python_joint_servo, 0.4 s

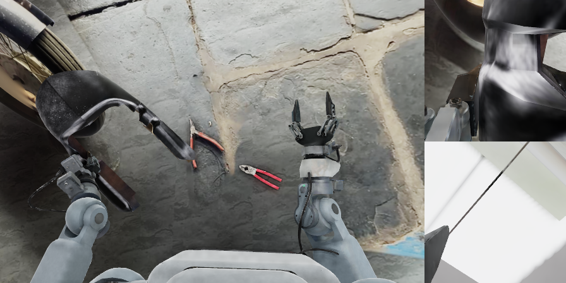R joints -91 70 13 126 147 15 -19, 457 -172 473, 100 3 6, 2 72 -69, 88. L joints 115 -42 -50 -123 -75 13 -46, 331 512 291, 63 42 -65, 55 -83 -1, 41. Camera 159 -5 1310, 21 10 -97, 2 -100 -10
right.servo_j([-1.585, 1.214, 0.222, 2.204, 2.559, 0.270, -0.334])
right.gripper.move(0.088)
left.servo_j([2.009, -0.735, -0.870, -2.150, -1.301, 0.219, -0.799])
left.gripper.move(0.041)

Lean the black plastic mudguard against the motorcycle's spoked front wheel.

left.servo_j([1.878, -0.689, -0.787, -2.004, -1.308, 0.216, -0.757])
left.gripper.move(0.000)
